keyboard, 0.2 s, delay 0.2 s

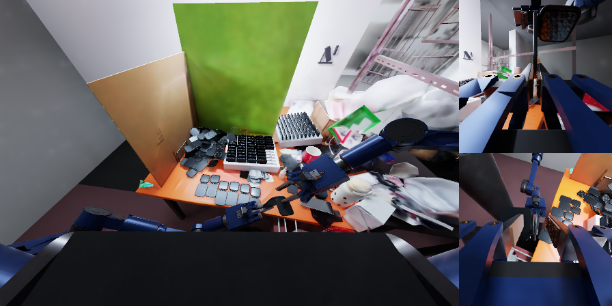R 185 423 199, -68 72 -13, -19 0 98, 37. L 157 519 195, 91 -39 17, 18 0 -98, 3. Base. Camera 682, 0 73 68, 100 0 0

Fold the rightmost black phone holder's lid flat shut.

R> a1 f2 s1 L> x3
